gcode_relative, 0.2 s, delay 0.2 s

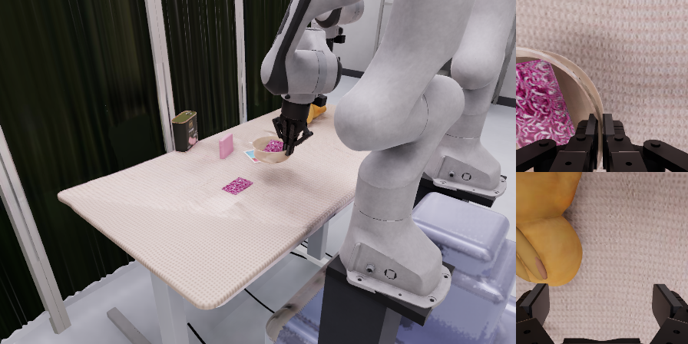R 514 -319 191, 0 0 -100, -100 -1 0, 72. L 353 84 109, 14 1 -99, -99 0 -14, 3. Camera -223 884 572, 57 -66 -48, -76 -65 0

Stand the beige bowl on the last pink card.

T1 G91 G1 X0.0 Y0.0 Z0.0 A0.0 B0.0 C0.0 S71.8
T2 G91 G1 X11.2 Y36.0 Z-5.6 A0.0 B0.0 C0.0 S0.0
